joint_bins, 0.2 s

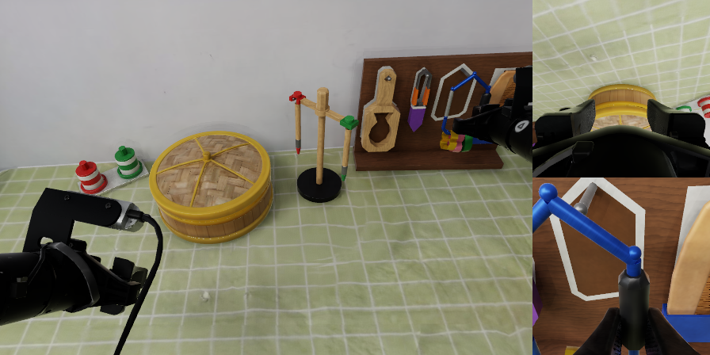R joints -2 109 -61 5 -22 0, 535 -316 155, 93 -4 -38, -4 -100 0, 13. L joints -9 61 -33 -10 29 12, 266 225 153, 58 -18 -79, 29 96 -1, 59. Camera 18 20 539, 71 4 -70, -1 -100 -7

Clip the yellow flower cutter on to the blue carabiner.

127 130 125 125 128 132 0 128 128 128 128 128 128 152
